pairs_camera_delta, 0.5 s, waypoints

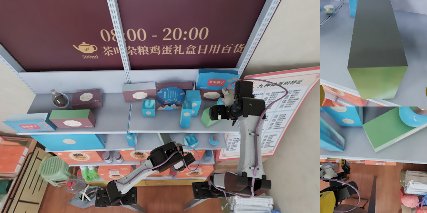R 296 33 792, -2 13 99, 100 -8 3, 94. L 66 282 1174, -31 -44 84, 94 -30 19, 94. Camera 1244, -2 -56 -83

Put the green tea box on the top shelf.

R: position x=+0 y=+0 z=+0 | L: position x=-26 y=-53 z=+56 rotation rx=+0.0 ry=+0.6 rz=-0.7 grip=+1
